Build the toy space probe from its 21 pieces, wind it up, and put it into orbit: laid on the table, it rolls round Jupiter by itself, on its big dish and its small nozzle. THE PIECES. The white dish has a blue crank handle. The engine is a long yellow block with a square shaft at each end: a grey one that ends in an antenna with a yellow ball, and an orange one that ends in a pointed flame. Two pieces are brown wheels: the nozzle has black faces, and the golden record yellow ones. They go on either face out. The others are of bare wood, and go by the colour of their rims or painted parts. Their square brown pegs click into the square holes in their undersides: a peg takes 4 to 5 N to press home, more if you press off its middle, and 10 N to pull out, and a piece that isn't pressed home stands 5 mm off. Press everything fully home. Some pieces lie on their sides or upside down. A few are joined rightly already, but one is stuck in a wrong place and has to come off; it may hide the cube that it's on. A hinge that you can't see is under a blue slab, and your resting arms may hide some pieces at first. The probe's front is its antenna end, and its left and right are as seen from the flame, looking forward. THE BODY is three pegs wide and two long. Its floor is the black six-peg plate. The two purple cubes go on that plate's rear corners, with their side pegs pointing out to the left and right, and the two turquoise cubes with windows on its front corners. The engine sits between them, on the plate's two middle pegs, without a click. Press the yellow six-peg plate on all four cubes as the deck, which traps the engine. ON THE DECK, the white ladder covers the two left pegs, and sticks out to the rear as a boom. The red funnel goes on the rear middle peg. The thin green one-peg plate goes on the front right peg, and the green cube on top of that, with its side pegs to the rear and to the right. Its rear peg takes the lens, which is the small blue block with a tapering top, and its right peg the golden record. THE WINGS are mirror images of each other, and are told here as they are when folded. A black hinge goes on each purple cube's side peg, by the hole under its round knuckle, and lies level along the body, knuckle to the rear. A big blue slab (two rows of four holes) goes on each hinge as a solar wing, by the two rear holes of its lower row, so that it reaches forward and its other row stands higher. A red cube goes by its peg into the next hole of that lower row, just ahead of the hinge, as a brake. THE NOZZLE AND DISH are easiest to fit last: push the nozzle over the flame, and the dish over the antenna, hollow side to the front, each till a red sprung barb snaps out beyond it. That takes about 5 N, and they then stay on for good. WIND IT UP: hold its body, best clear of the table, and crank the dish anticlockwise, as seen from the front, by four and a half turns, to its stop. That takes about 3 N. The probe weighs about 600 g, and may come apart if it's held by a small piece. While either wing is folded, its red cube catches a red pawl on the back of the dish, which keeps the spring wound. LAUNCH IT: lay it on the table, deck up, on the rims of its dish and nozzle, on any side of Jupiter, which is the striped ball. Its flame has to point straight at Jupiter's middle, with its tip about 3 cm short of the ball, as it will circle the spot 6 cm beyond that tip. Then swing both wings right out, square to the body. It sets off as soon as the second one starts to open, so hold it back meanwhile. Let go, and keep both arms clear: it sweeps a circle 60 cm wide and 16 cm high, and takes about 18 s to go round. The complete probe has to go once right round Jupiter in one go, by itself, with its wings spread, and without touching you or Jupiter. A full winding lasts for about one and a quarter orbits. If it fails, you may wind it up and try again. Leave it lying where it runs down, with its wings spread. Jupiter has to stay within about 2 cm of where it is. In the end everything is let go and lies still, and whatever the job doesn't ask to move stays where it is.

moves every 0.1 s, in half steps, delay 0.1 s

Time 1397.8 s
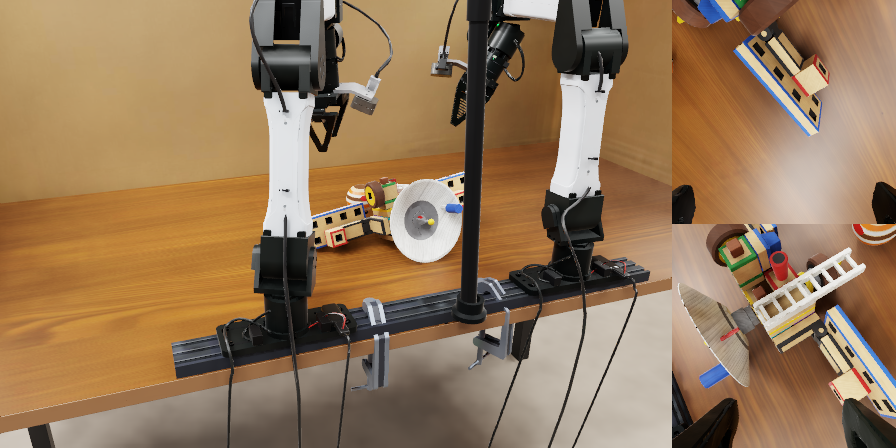C524 R558571538451586485517526595050 L497576521508600504478506403083

R493494497 L480466477507496500500
R496498498 L481470479506496498500
R496500498 L485474481506496498500
R496500498 L487476485504496499500
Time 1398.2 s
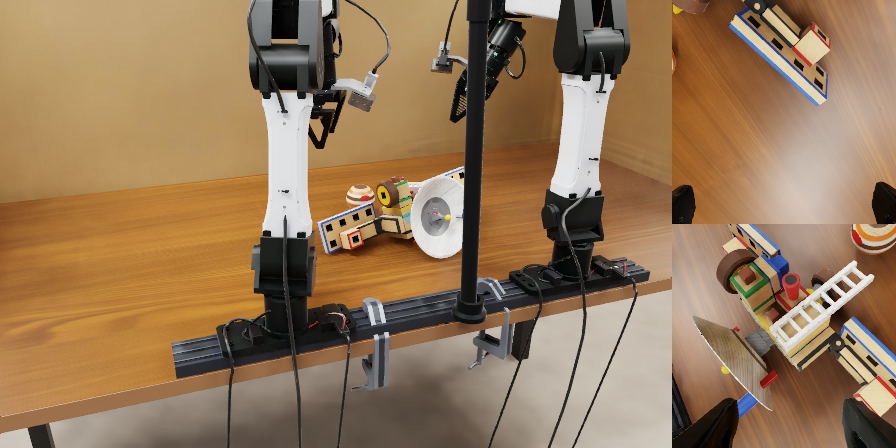C524 R558570538449585486516526595050 L495574520508600505478507403083

R498500497 L490476485504496499500
R498500497 L490476485506496498500
R498500497 L489476488506496498500
R496500498 L491476487506496498500
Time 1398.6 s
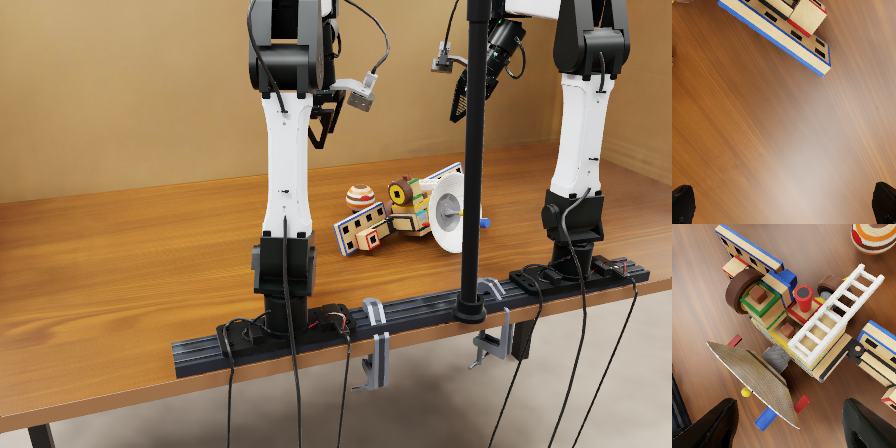C524 R558570538449585486516526595050 L495574520508600505478506403083

R496500498 L489476488506496498500
R498500497 L489476488506496498500
L489476488506496498500
L489476488506496498500
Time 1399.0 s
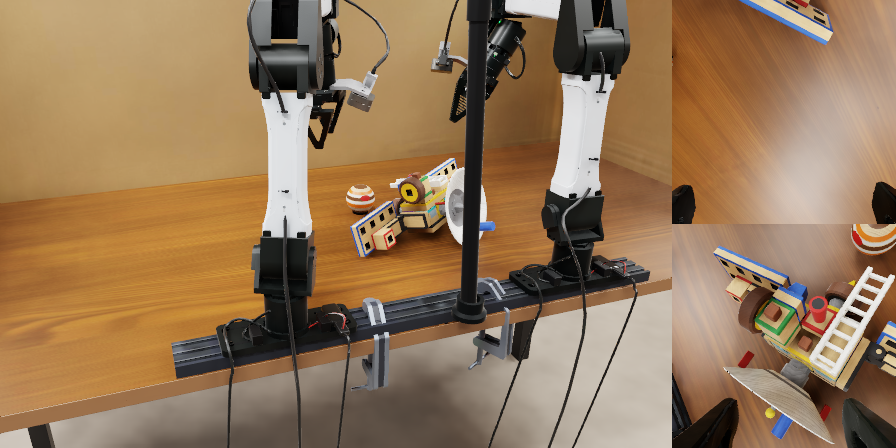C524 R558570538449585486516526595050 L495574520508600505478506403083

L491476487506496498500
L492478488506496498500
L495484489
L496486491
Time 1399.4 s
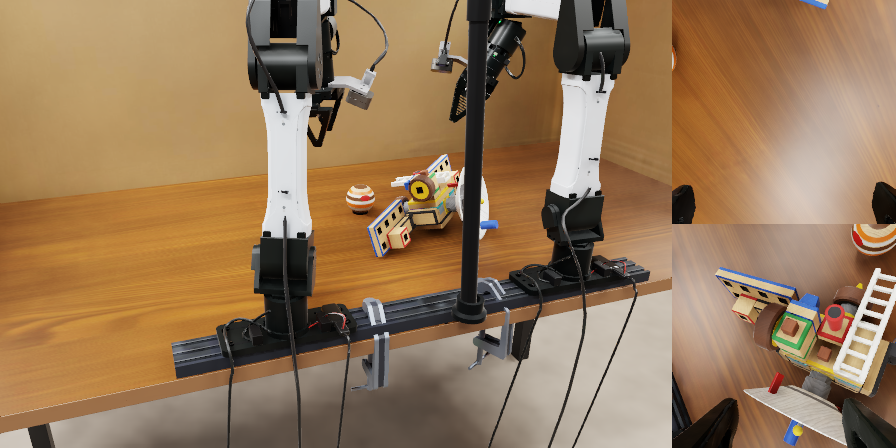C524 R558570538449585486516526595050 L495573519508599506479508403083

L496486491
L494486492
L494486492
L494486492
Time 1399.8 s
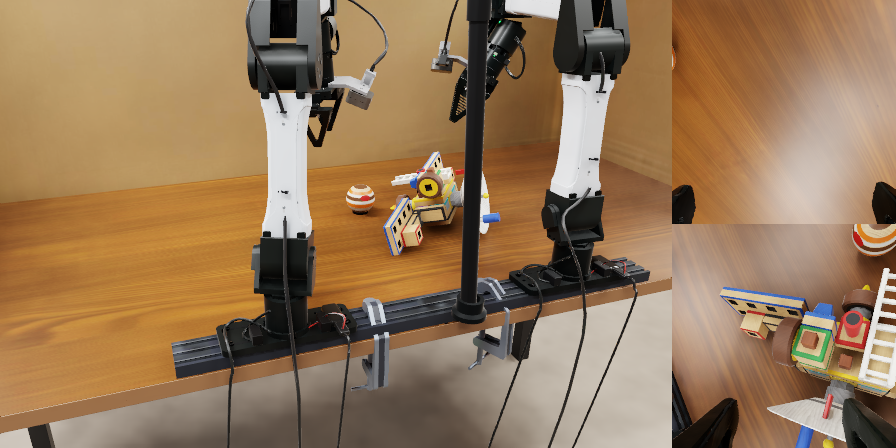C524 R558570538449585486516526595050 L494573519508600506479508403083

L494486492
L494486492
L497488492
L498492494
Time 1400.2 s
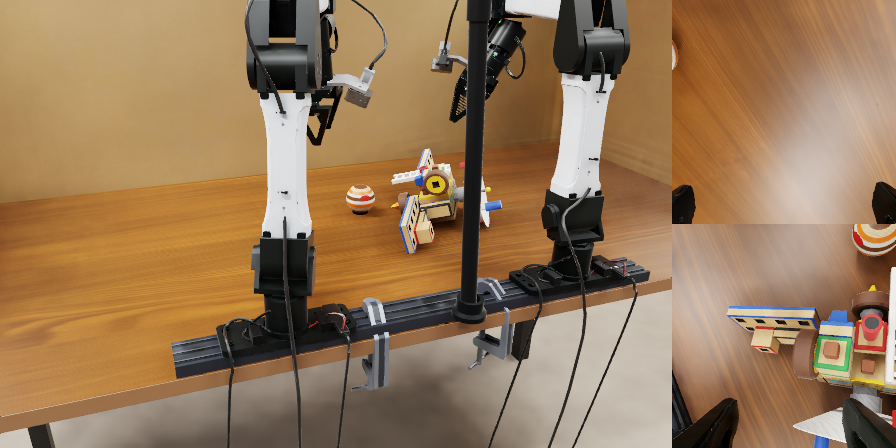C524 R558570538449585486516526595050 L494572519508599508479509403083

L499498496
hold
hold
hold
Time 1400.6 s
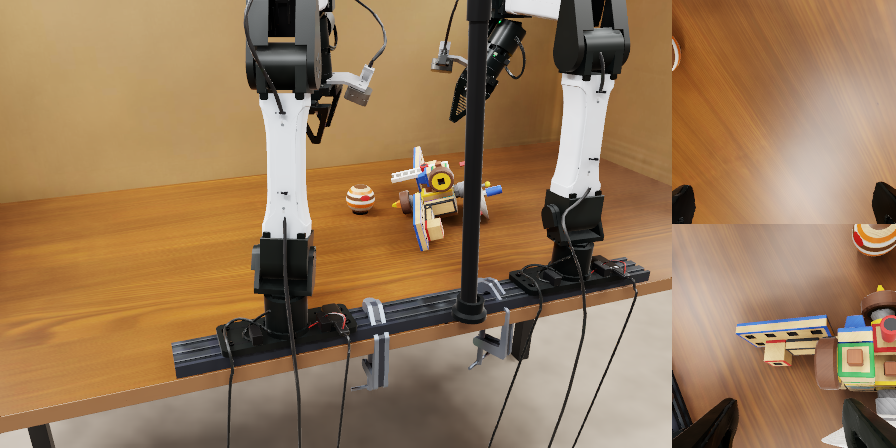C524 R558570538449585486516526595050 L494571518508599509479510403083

hold
hold
hold
hold
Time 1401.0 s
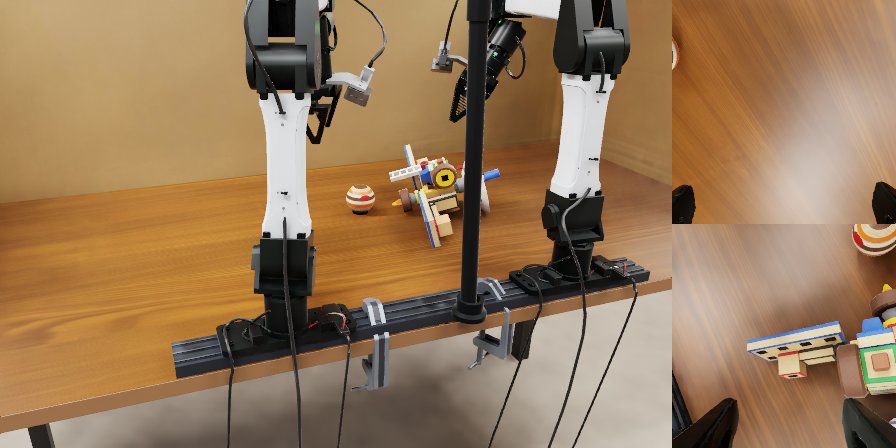C524 R558570538449585486516526595050 L494571518508599508479510403083

hold
hold
hold
hold
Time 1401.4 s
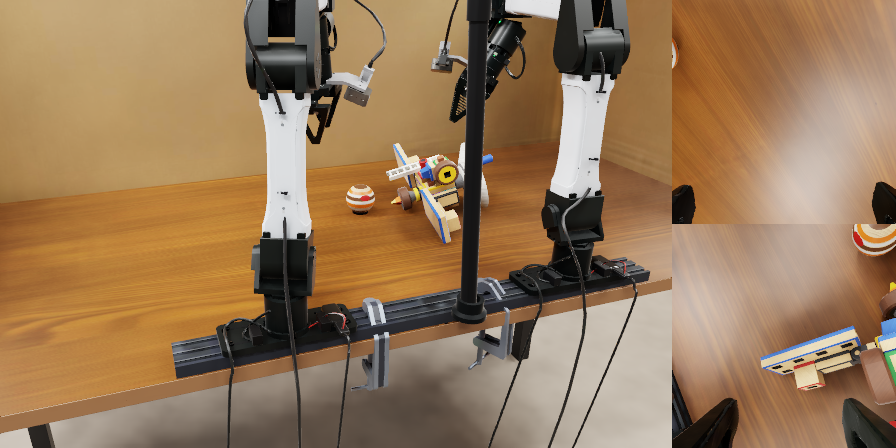C524 R558570538449585486516526595050 L494571518508599508479509403083

hold
hold
hold
hold
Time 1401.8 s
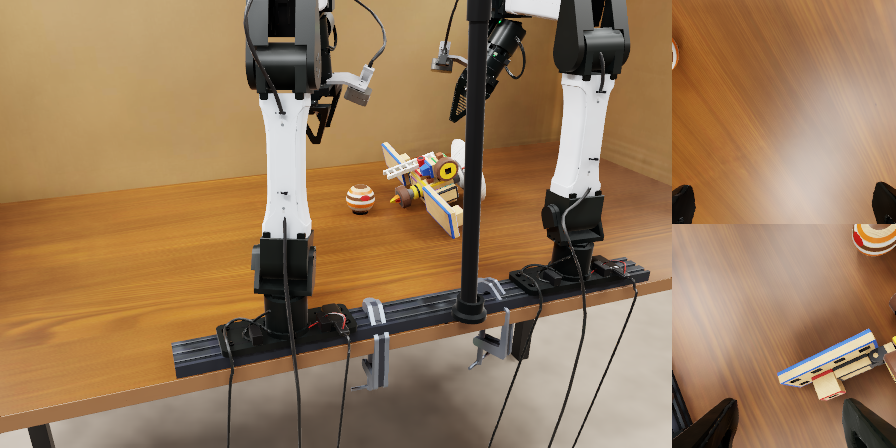C524 R558570538449585486516526595050 L494571518508599508480510403083

hold
hold
hold
hold
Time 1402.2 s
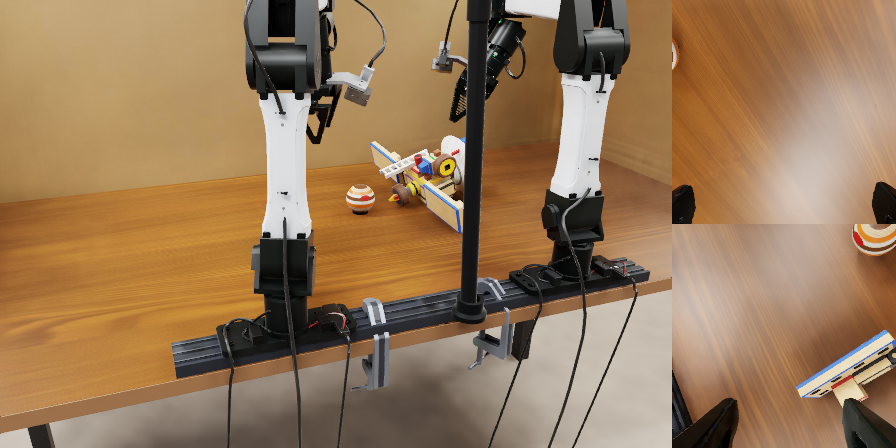C524 R558570538449585486516526595050 L494571518508599508480510403083

hold
hold
hold
hold
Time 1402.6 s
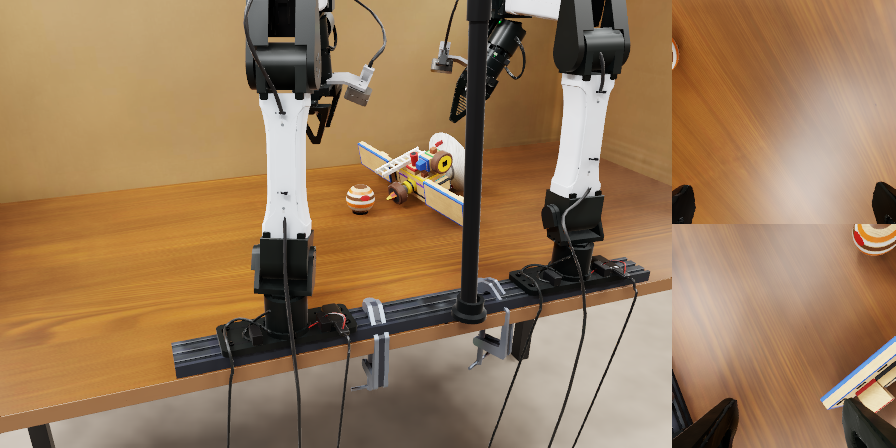C524 R558570538449585485516526595050 L494571518508599508480510403083

hold
hold
hold
hold
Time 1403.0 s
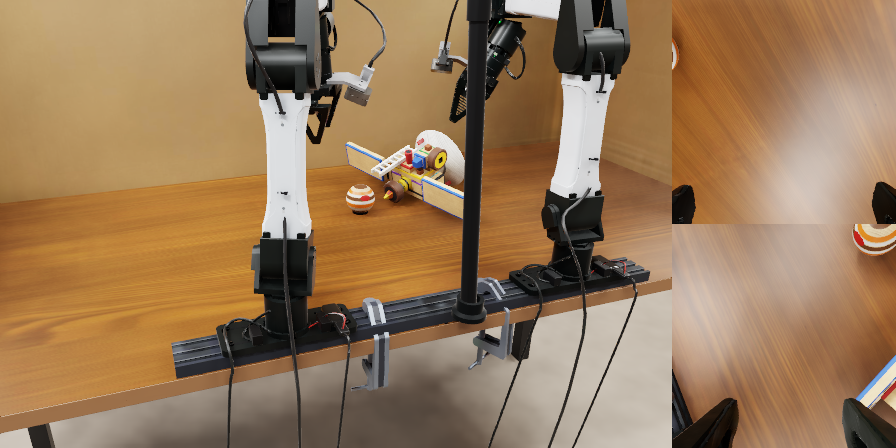C524 R558570538449585485516526595050 L494571518508599508480510403083

hold
hold
hold
hold
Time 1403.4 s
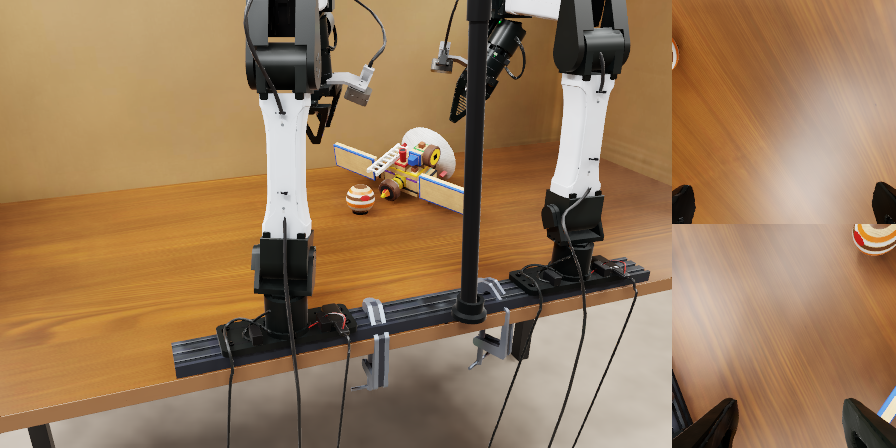C524 R558570538449585485516526595050 L494571518508599508480509403083

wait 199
L502504506498502501509
L504510509498504501509
L508524526497508502505
L512538543493512504500
L516556559489516505500
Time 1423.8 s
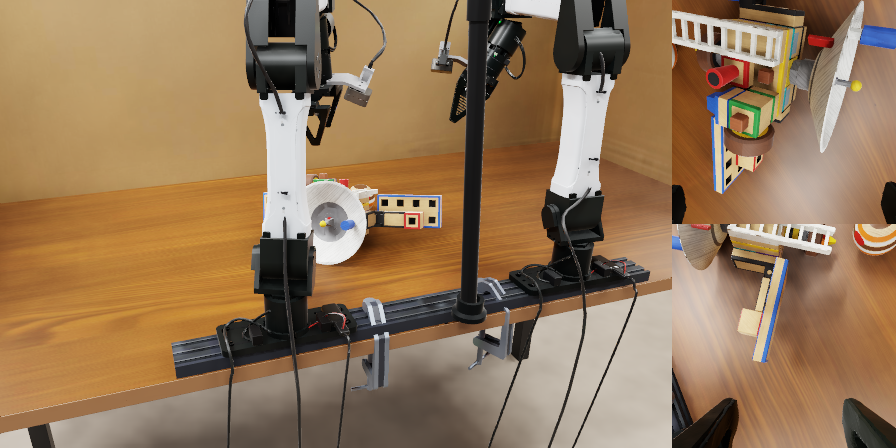C524 R558570538449585485516526595050 L494572519508599506479508402091

L518562570492520506500
L518548558496518505500
L520554547495520506500
L520558544492520506500
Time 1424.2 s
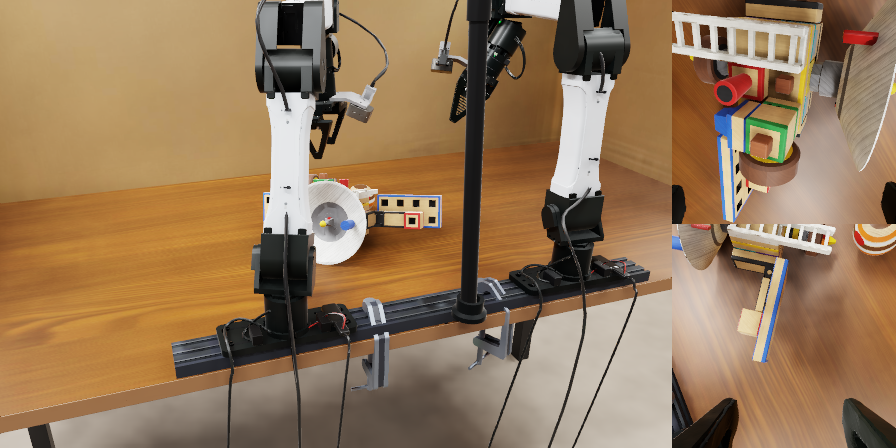C524 R558570538449585485516526595050 L495582526507600499474501404091

L518550536492518506500
L514554527489514505500
L512550518490512507500
L511544517492510506500
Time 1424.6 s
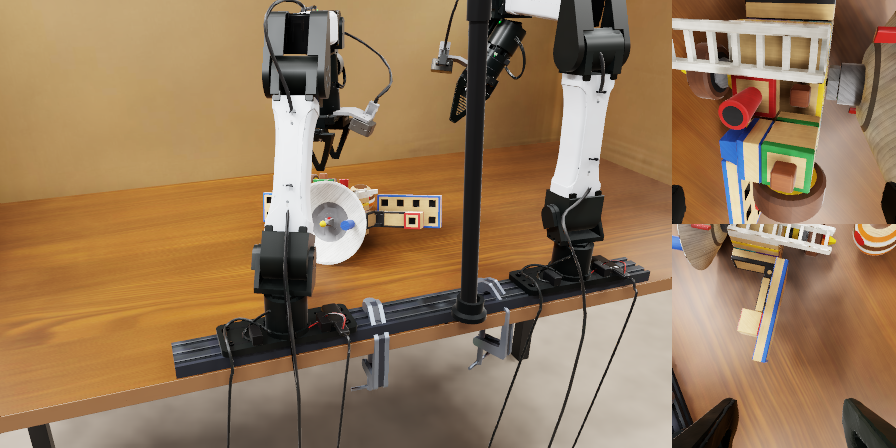C524 R558570538449585485516526595050 L497590530505600492468494405091

L512544511491510504500
L511540509491508504500
L511536509492508503500
L511534509493506504500
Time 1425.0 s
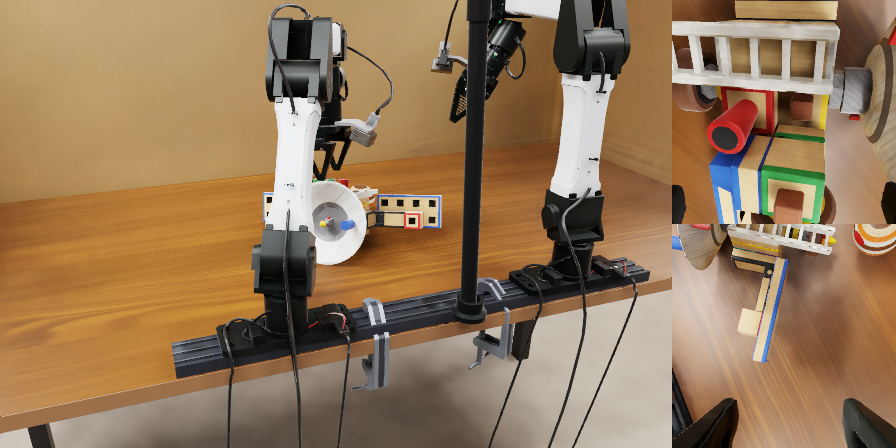C524 R558570538449585485516526595050 L497595530504599487467489406091

L511526509495506503500
L511526509497506502500
L510526510497506502500
L511528509495506503500
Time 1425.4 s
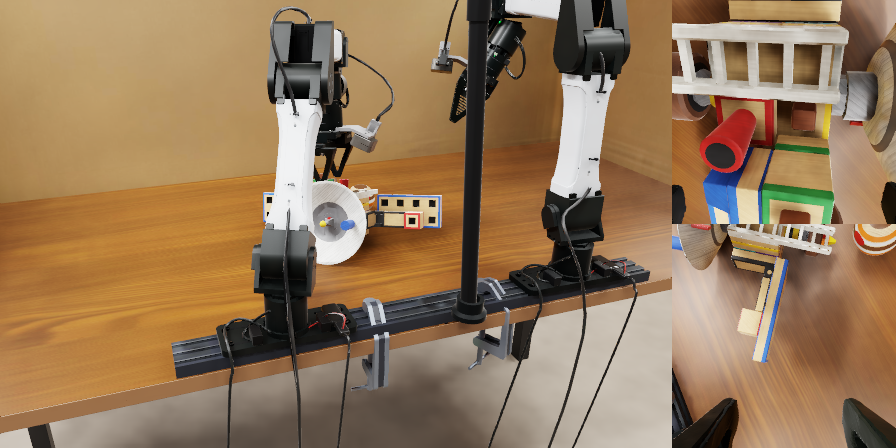C524 R558570538449585485516526595050 L497598530503599483467485407091

L510528508495506503500
L510524510497506502500
L510520510498506504500
L510518510499506503500
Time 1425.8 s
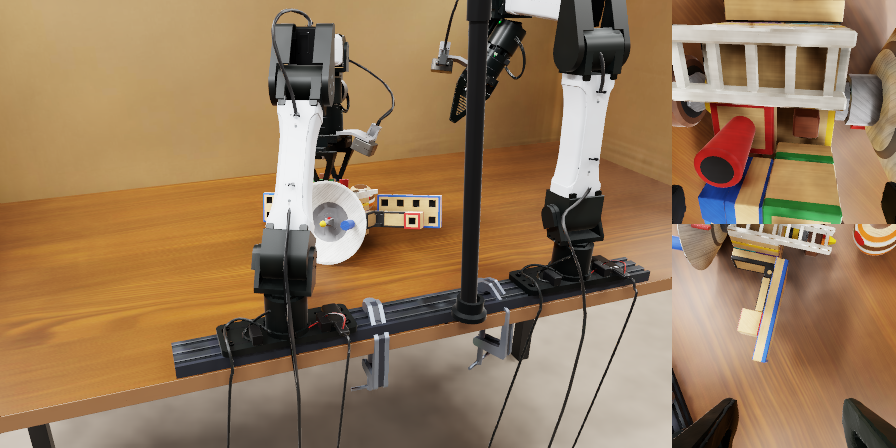C524 R558570538449585485516526595050 L497600530503598481467483407091

L510516510499506503500
L510514510
L510514510
L510514510
L510514510
L510512510
L510512510
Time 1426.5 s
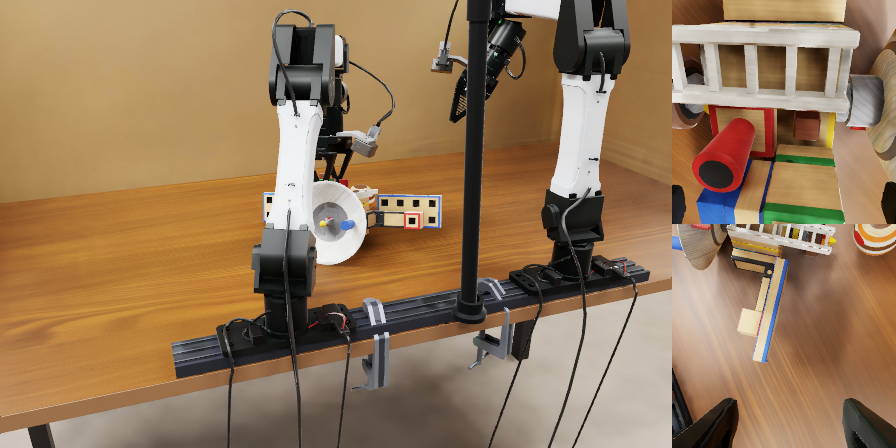C524 R558570538449585485516526595050 L498601530503598480467482407091

L508510509
L506508508
L504506509
L503506505
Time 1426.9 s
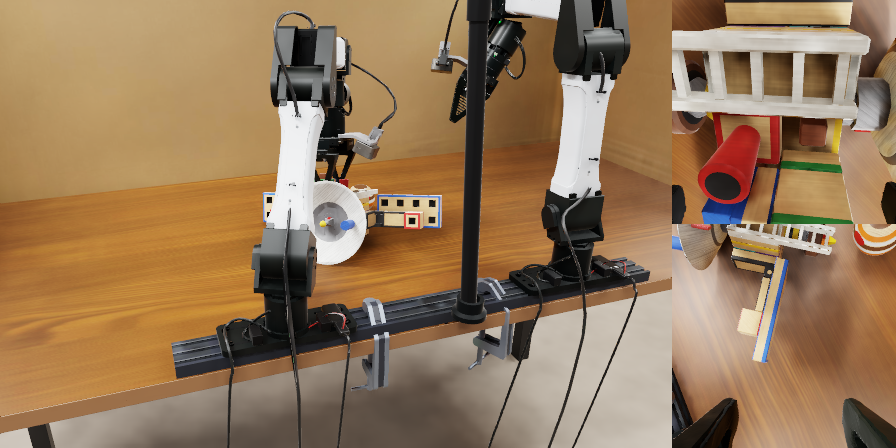C524 R558570538449585485516526595050 L498602530502598480466482408091

L503504505
L503504505
L503504505
L503504505
L503504505
L503504505
L502504503
L502502503
L499502503
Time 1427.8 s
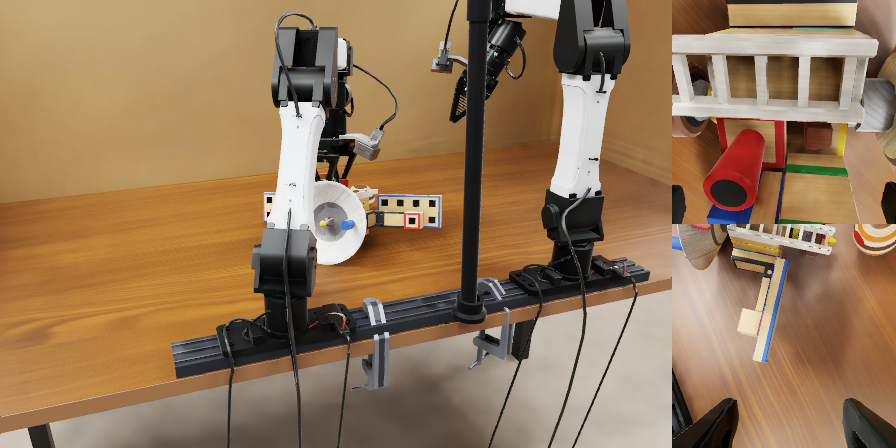C524 R558570538449585485516526595050 L499602531501598480465482408091

hold
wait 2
L500504500500500500495
L502506499498500501495
L502512496494500502500
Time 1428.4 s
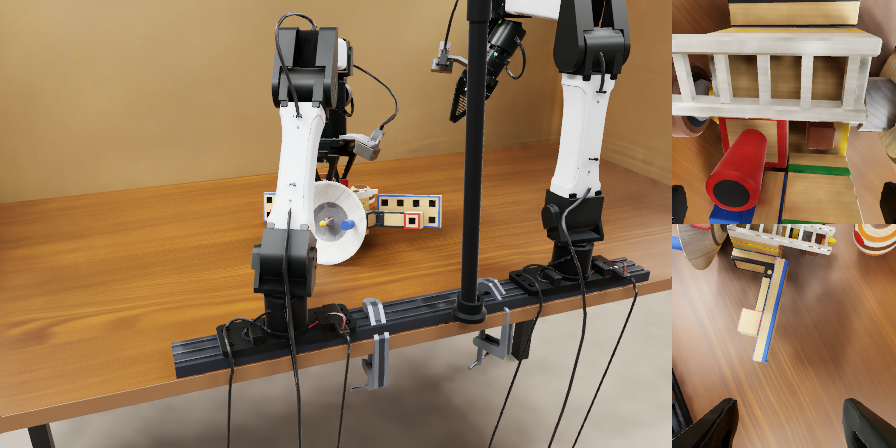C524 R558570538449585485516526595050 L499602531501598480465482408090

L503520493491500501500
L504526492489500502500
L504526488488500503500
L503518491491500501500
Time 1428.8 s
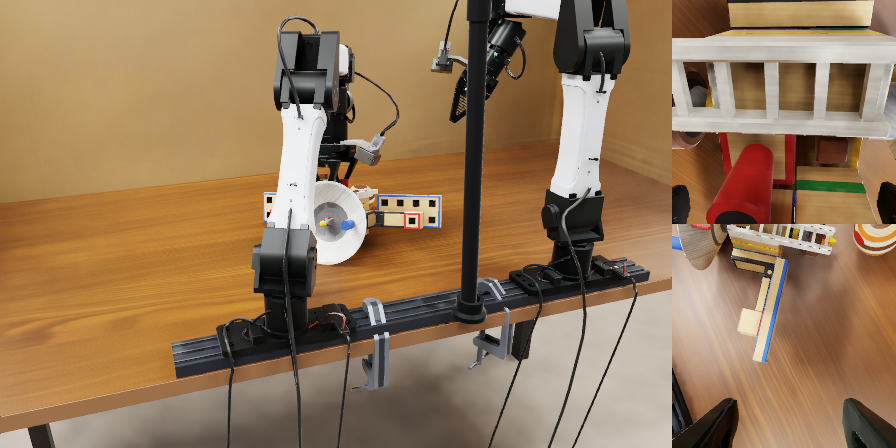C524 R558570538449585485516526595050 L499606531500597477464479409087

L500514490491500501500
L499512488492498503500
L498514487491498501500
L498512487492498503500
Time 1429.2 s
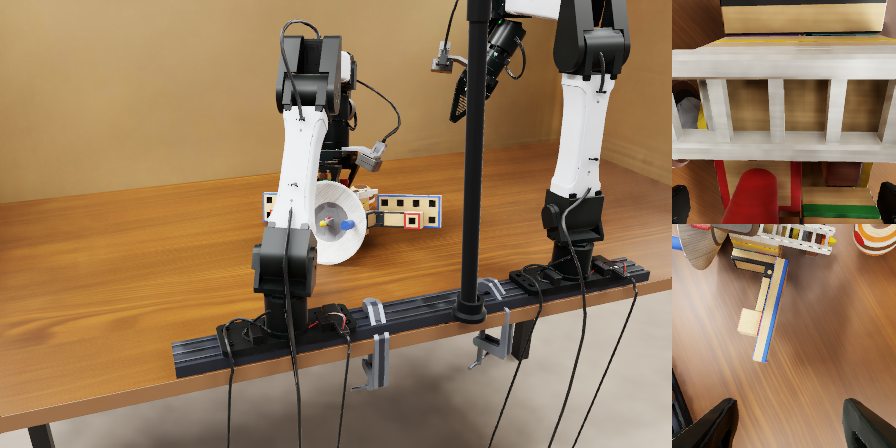C524 R558570538449585485516526595050 L500609531500597474464476410087

L497512485491498501500
L498516482489498502500
L498514482489498502500
L498512482489498502500
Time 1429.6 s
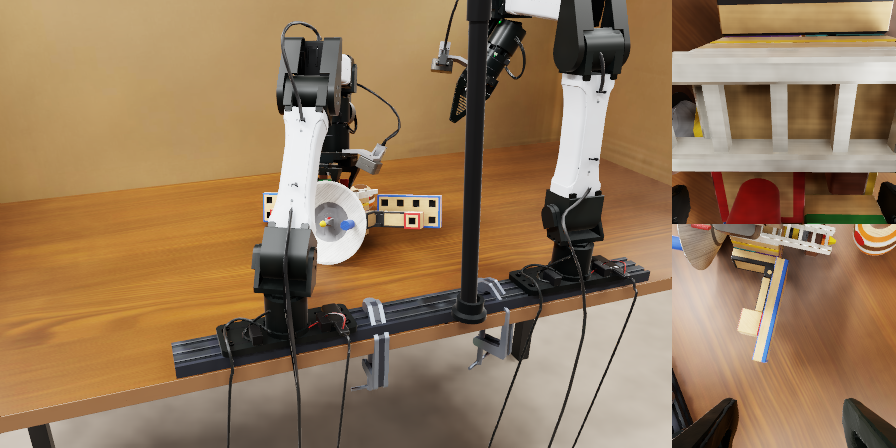C524 R558570538449585485516526595050 L500610531499596473464475410087

L498510482491498501500
L498506482491498501500
L498506482491498501500
L499506484492498503500
L499506484492498503500
L499504484494498502500
L499504484493498500500
L496504483493498500500
L497504485494498502500
L499504484493498500500
L498504482493498500500
L499504484493498500500
L497504485493498500500
L497504485494498502500
L494504477489496502500
L493504471488494503500
L491504470487494502500
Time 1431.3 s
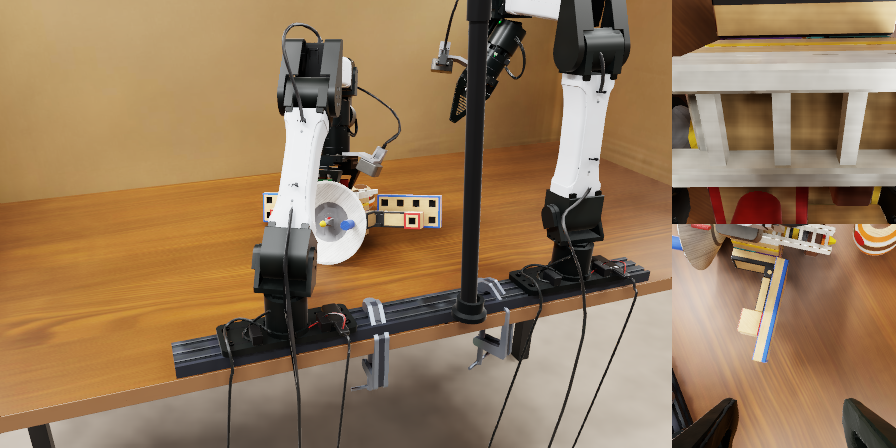C524 R558570538449585485516526595050 L500611530499596471464473411087

L492504474489494502500
L493504476489494502500
L496504483493496500500
L498504489496498501500
L499504491
L499502491
L499504491
L499502491
L499502491
L499502491
L499502491
L499502491
L499502491
L499502491
L498502494
L498502494
L498502494
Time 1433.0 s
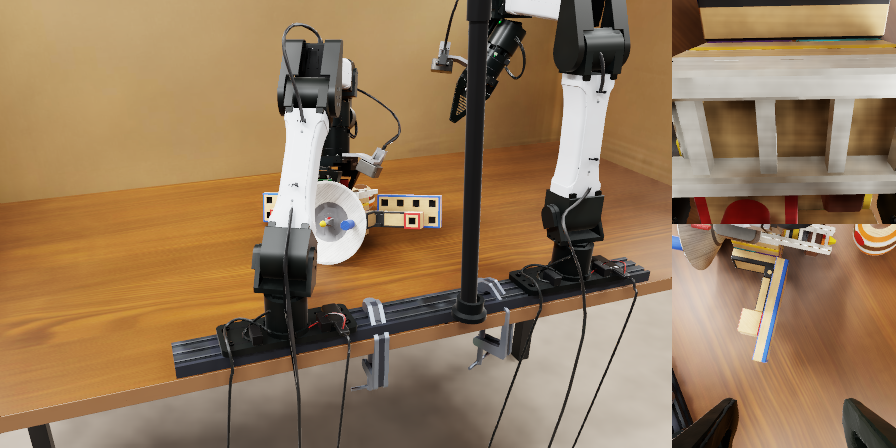C524 R558570538449585485516526595050 L499612529498595470464471411087

L498500494
L499500496
L499500496
L499500496
L499500496
L499500496
L499500496
hold
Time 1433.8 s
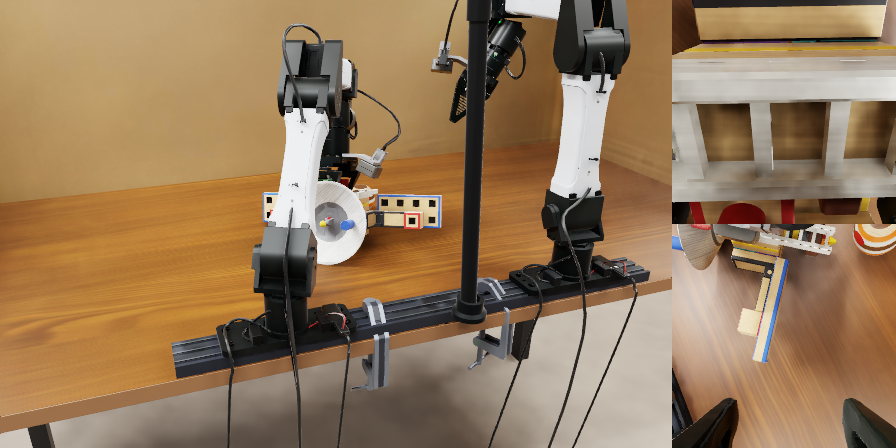C524 R558570538449585485516526595050 L499612529498595469464470411087

hold
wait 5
L501500497500500500460
L501500497500500500460
L500500500500500500460
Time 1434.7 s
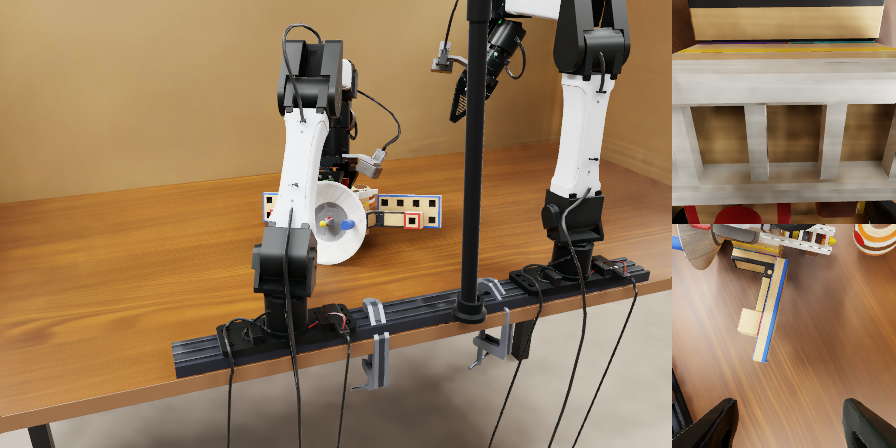C524 R558570538449585485516526595050 L499612528498595468465470412067

L501500502502500499460
L501500502502500499460
L501500502502500499460
hold
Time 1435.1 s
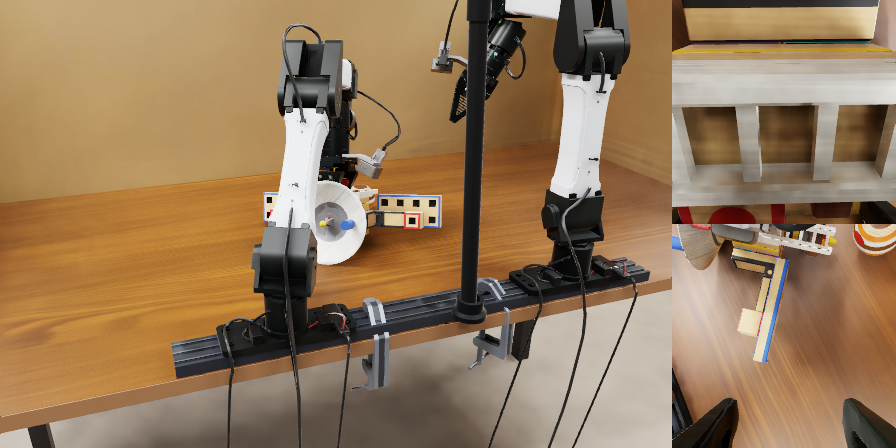C524 R558570538449585485516526595050 L499612528498595468465469412063

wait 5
L500498500
L500494500502500499490
L500486500506500498490
L499478498508500497490
R492500498498500501500 L498466494511500498490
R484502494497502502500 L498452494515500497490
R462504483489504505500 L495438489517500496490
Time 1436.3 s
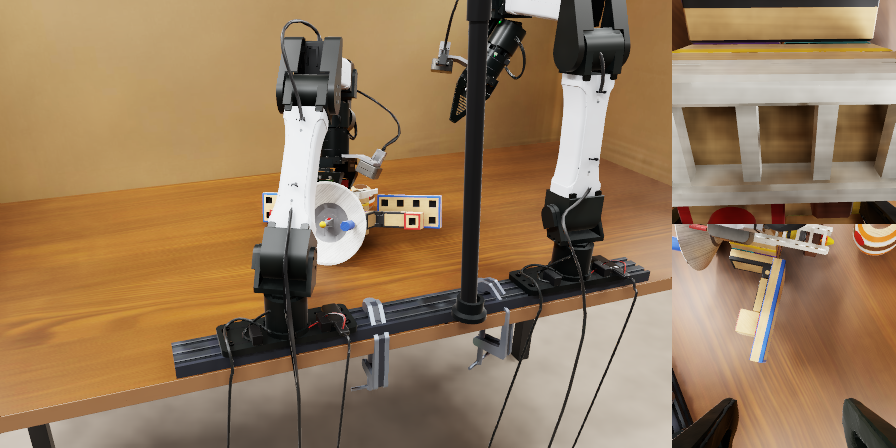C524 R558570538449585485516526595050 L499612527498595469465470411063

R441506470481506508500 L494424487519498496490
R426506459475508510500 L489414483522494497490
R421504452471510510500 L482412481523492499490
R422504449468512510500 L479414480523490499490
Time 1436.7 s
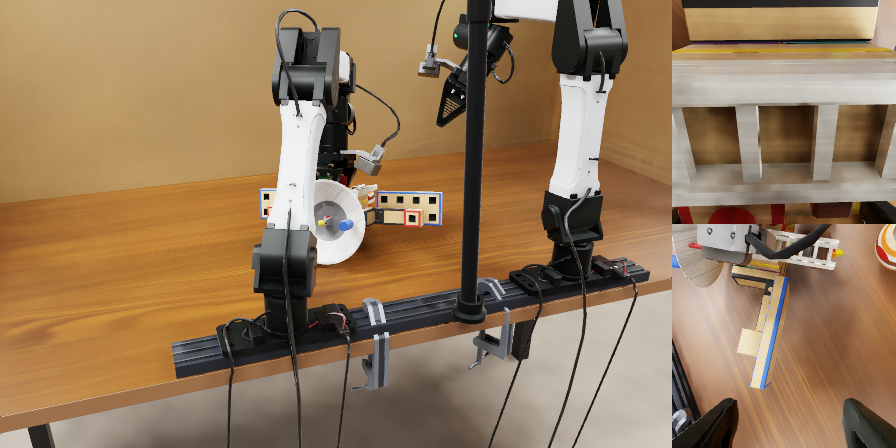C524 R549571534447582480516533593050 L498607523499596472465473410063

R425502442466512506500 L470422474522484500490
R427502436463512506500 L463426467523480501490
R428500433462512504500 L460428462524476503490
R449498450471510503500 L469436475521482503490
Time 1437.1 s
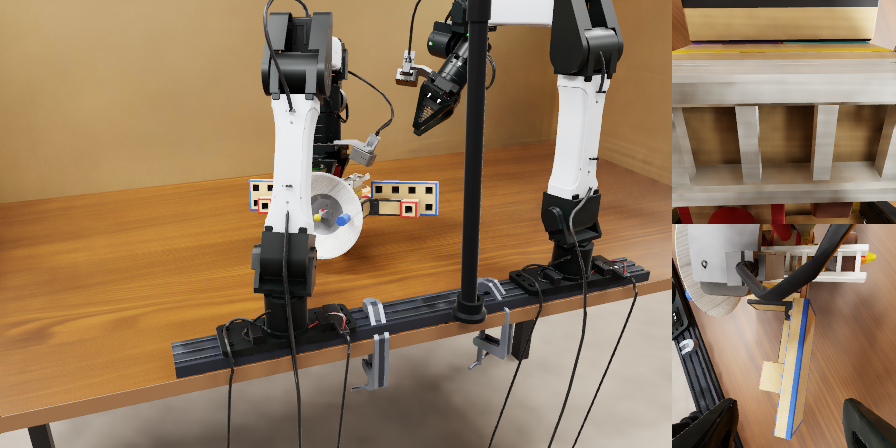C524 R537572525444577470518546587050 L495601516500597477471478407063

R452498448470510501500 L464440469522478504490
R451502442468508500500 L458446456522474504490
R448502434467506501500 L453446445522472504490
R456504438470506499500 L458448449523472506490
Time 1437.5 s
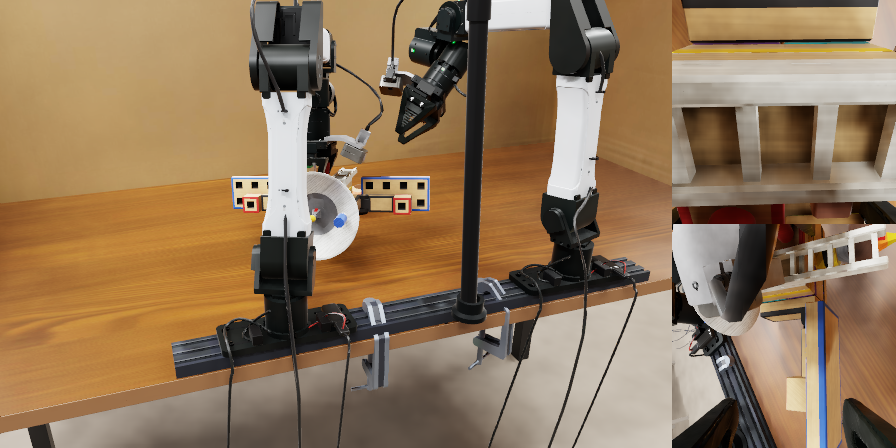C524 R529573517443573462520558579050 L490596508501598482482482403063

R468506449474506498500 L464456457523474506490
R476504458477504499500 L470466463521476505490
R482502466483504500500 L474468472518480505490
R485502474487502502500 L477470480518482505490
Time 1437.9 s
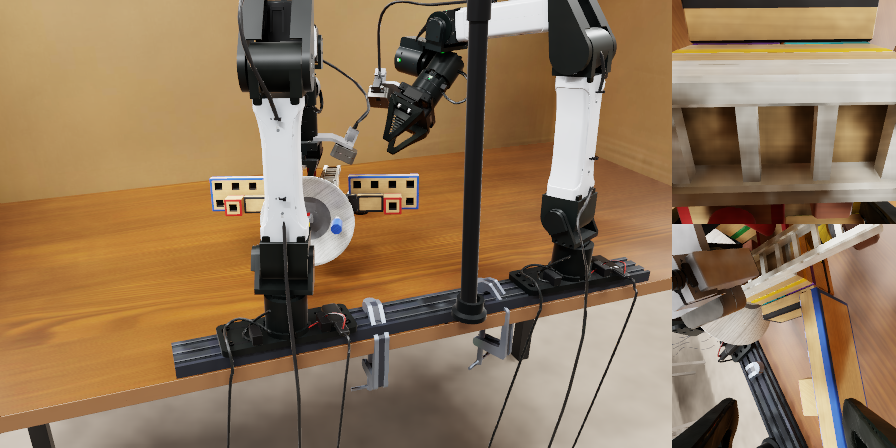C524 R524575510443569455523566572050 L485594499501599487494487401063

R491504480491502501500 L480472485518486505490
R493502483494500502500 L480474489517488503490
R494500485 L483474492515488504490
R493500486 L482474495515490504490
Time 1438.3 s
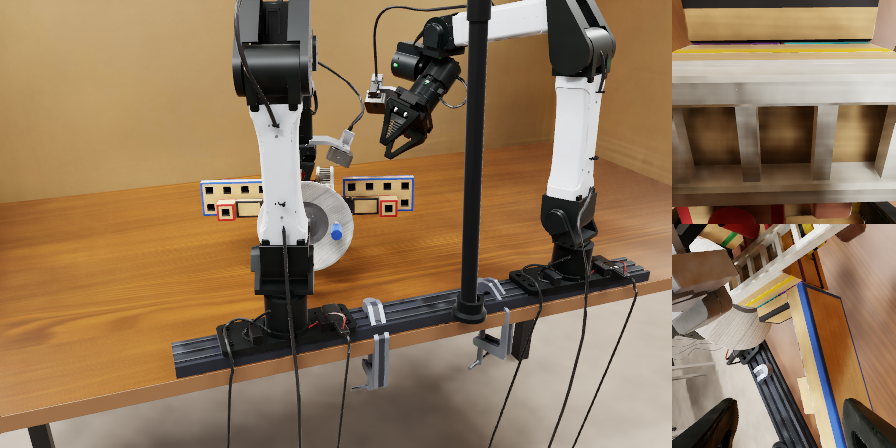C524 R522576508443567453524568569050 L483594494501599490500490401063

R494500487497500502500 L486474497515492504490
R497500488 L484474498515492504490
R498500489 L484474498515492504490
R498498489 L487474502514492503490
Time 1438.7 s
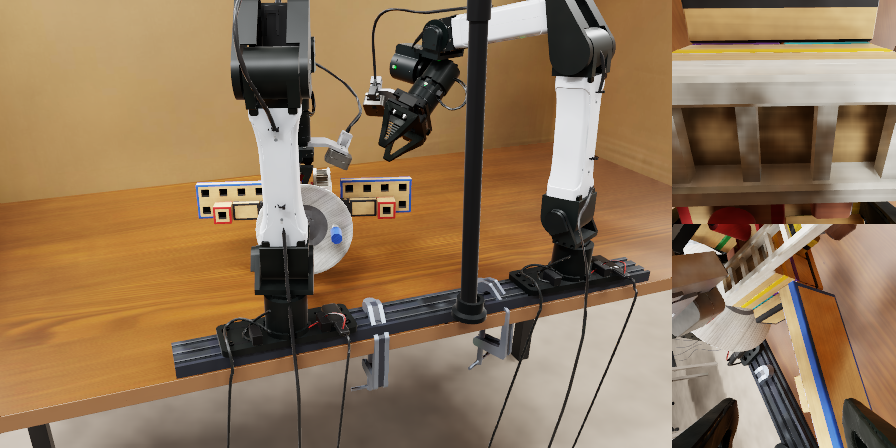C524 R522577508443567453525569568050 L482594492500600491503491400063

R498496489 L487474506514494503490
R496494491 L490474510514496503490
R496494491 L491474511512496504490
R497496492 L491474511512496504490
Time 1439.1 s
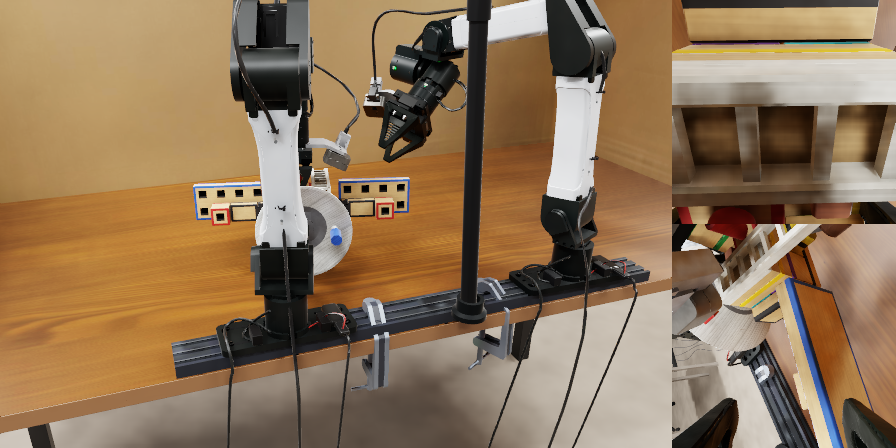C524 R522577508443567453525569568050 L482594491500600492505492400063

R498496494 L491474511512496504490
R498498494 L491474511512498504490
R498496494 L491474511512498504490
R498496494 L491474511512498504490
R498496494 L491474511512498504490
R498496494 L491474511512498504490
R498496494 L491474511514498503490
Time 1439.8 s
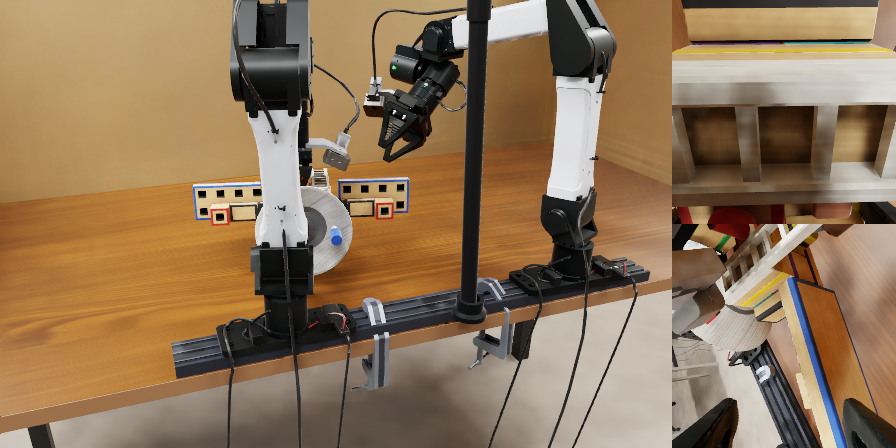C524 R522577507443567452525569568050 L481594491500600492505492400063

R498498494 L493476512511498502490
L495480511508498502490
L496484512507498500490
L496484512507498500490
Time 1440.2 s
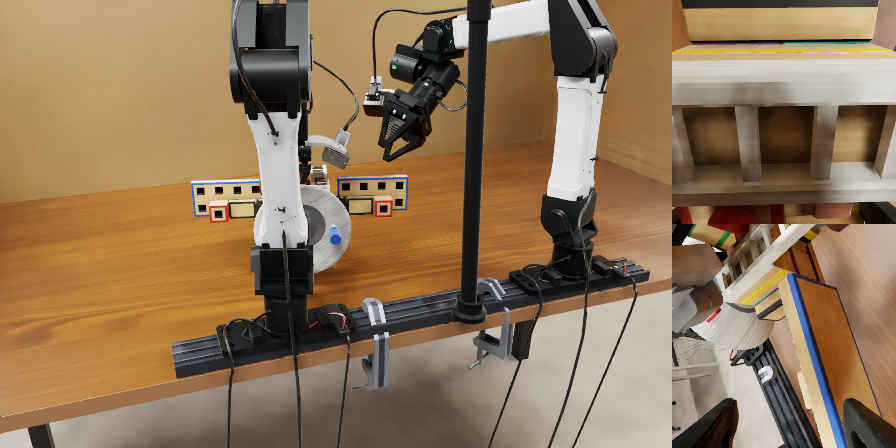C524 R522577507442566452524570568050 L481593491499600494506494400063

L496484512507498500490
L496484512507498500490
L496484512507498500490
L496484512507498500490
L496484512507498500490
L498484511507500500490
L498486511507500500490
L500488507
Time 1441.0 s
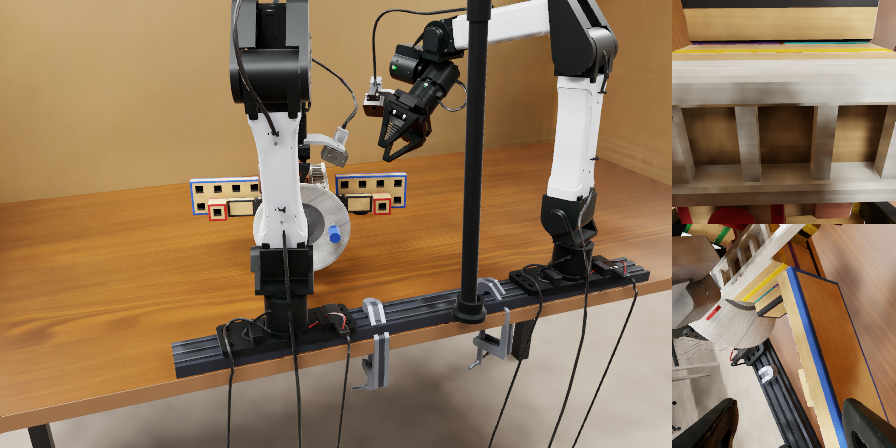C524 R522577506442566452524570568050 L480592492499600495507495400063

L499492506
L500492507
L500492507
L501492504
L501492504
L501492504
L501492504
L502492506
L502492506
L501494504
L501496504
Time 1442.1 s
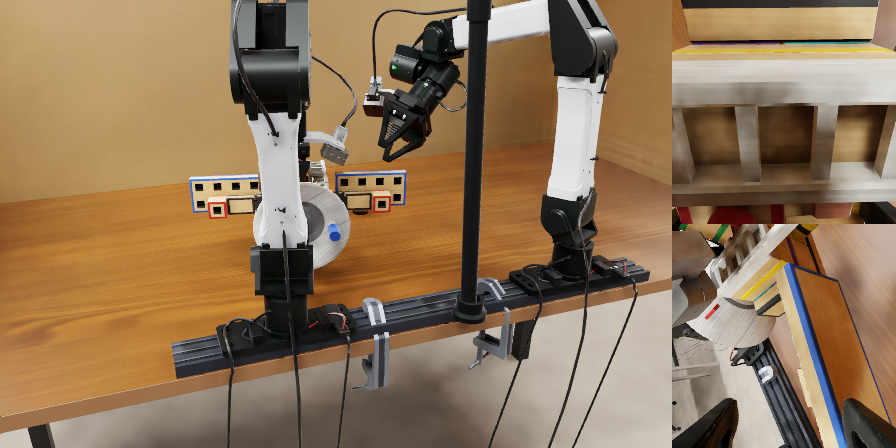C524 R522577506442566452524570568050 L480591492499600496507497400063

L501496504
L501496502
L501496502
L501496502
L499496503
L499496503
R500502500 L499496503
R499508498 L499496503
R499514498 L499496503
R499520496 L501496502
R501524497
R501524494
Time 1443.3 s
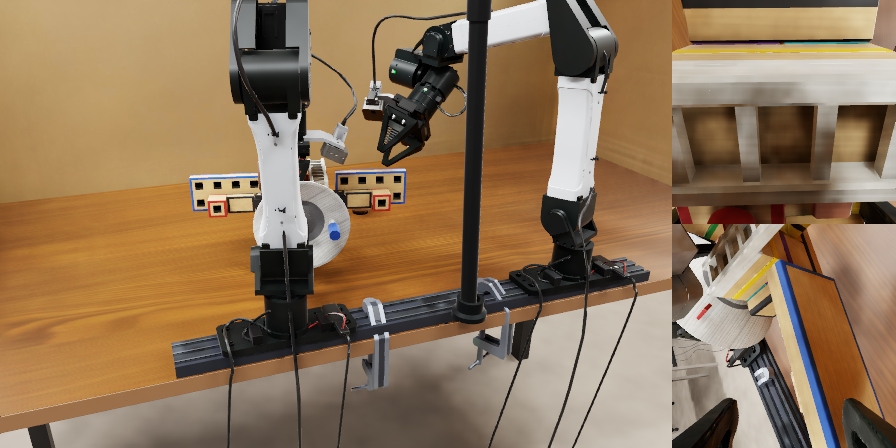C524 R521580506442566452523570568050 L480591492499600497507497400063

R501524494
R503518486501504497500
R504514481501508497500
R506508469499516496500
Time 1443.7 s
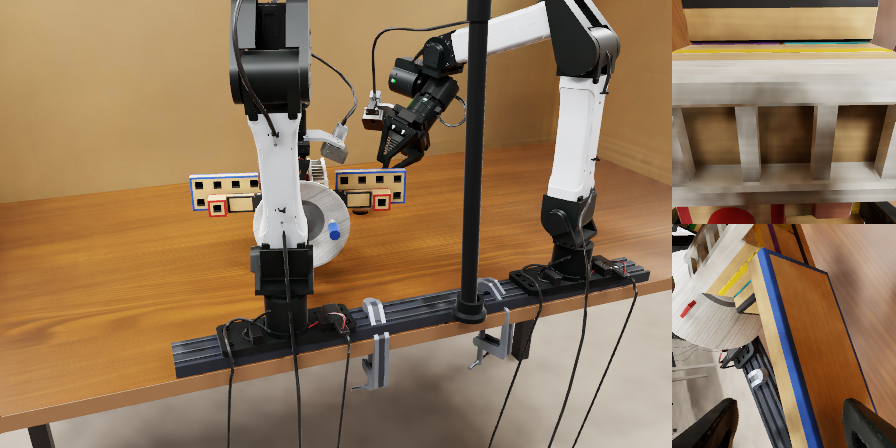C524 R521583505441566453523569568050 L480591492499600498507498400063

R507508461498524494500
R507508449496532491500
R506510445492540488500
R499510445491546487500
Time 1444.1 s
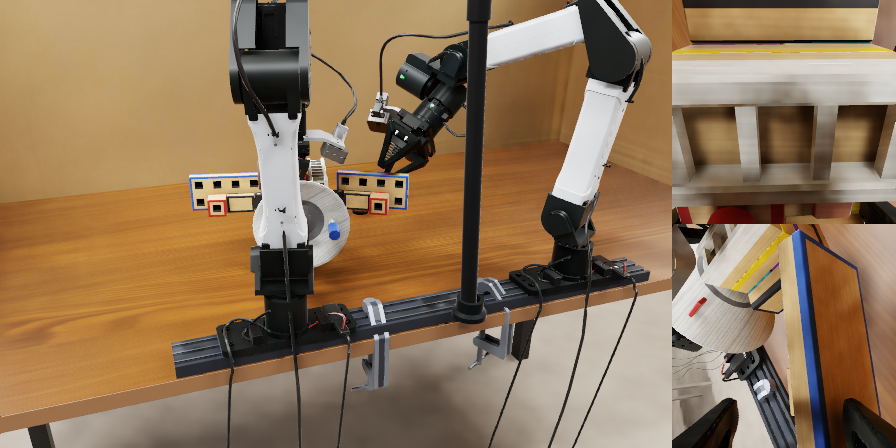C524 R521583497435565460526568569050 L480591492499600498507498400063

R493514447487550485500
R481516455487556485500
R475518464487560485500
R469518475489562483500
